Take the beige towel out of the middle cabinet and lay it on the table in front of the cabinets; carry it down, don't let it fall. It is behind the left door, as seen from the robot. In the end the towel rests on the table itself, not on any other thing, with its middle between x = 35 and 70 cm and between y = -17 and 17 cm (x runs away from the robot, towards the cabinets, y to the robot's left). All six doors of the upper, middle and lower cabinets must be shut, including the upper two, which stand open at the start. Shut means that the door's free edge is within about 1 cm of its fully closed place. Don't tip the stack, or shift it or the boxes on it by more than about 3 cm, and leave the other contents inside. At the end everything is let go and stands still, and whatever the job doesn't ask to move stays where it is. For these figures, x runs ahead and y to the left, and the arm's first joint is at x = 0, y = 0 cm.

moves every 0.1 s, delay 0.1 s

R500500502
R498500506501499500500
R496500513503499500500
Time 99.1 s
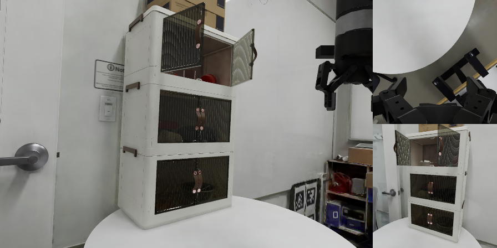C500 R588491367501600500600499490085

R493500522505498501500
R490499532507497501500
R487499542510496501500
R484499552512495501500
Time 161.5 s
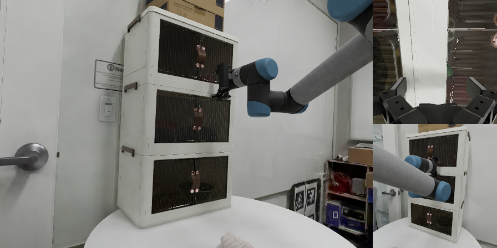C500 R525457492447507585496400506085

R499502500
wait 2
R503500494
R511498477
R521497454
R532495430
R539496412
R541497408
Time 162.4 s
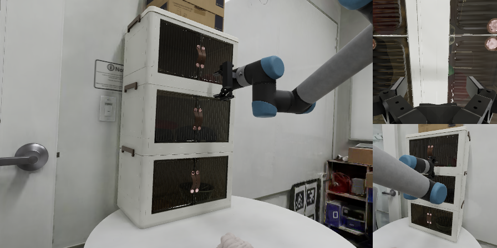C500 R528458483447508585496400506085

R535499420
R526499443
R517498464
R510497480
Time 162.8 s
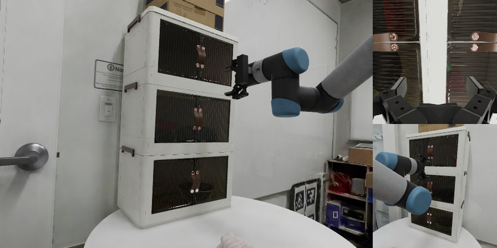C500 R536458464447508584496400507085

R507496490
R505496495
R504496497
R503497498
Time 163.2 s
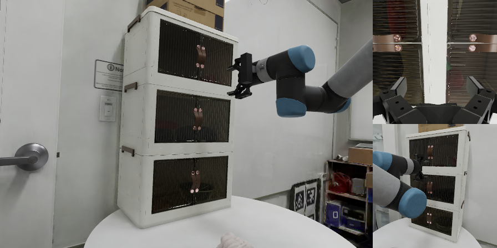C500 R537458461447508585496400506085

R502497499
R501498500
hold
hold
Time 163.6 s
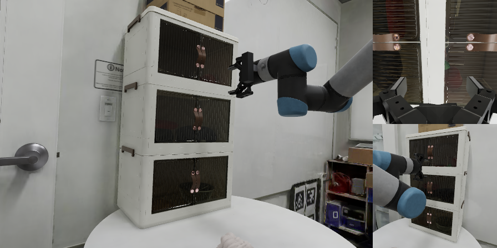C500 R538457460447507585496400506085

hold
hold
hold
hold
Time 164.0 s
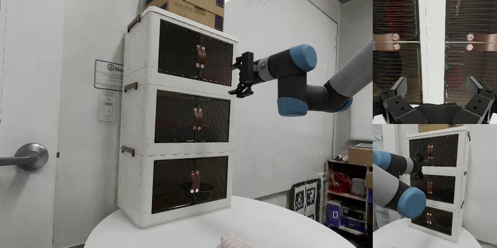C500 R538457460447507585496400506085

hold
hold
hold
hold
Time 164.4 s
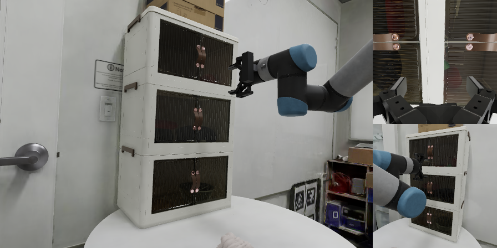C500 R538457460447507585496400506085

hold
hold
hold
hold
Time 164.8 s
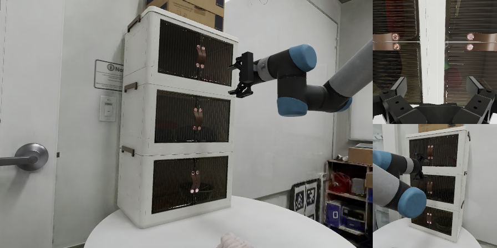C500 R538457461447507585496400506085

done
